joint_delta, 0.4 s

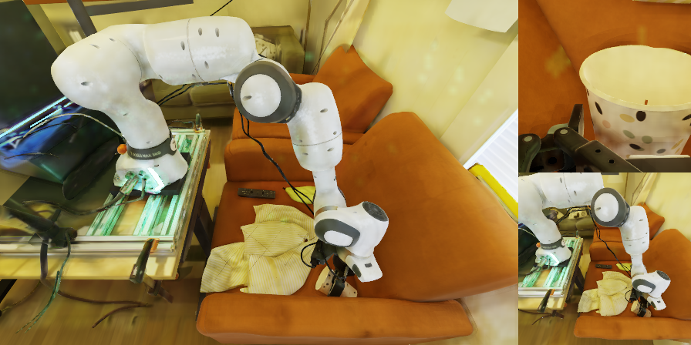R joints -3 82 -20 -80 6 155 17, 542 -265 31, -17 -26 -95, 45 83 -31, 88. Camera 317 -475 826, -3 68 -73, 100 1 -3

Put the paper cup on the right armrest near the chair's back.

R491525502531502497503501
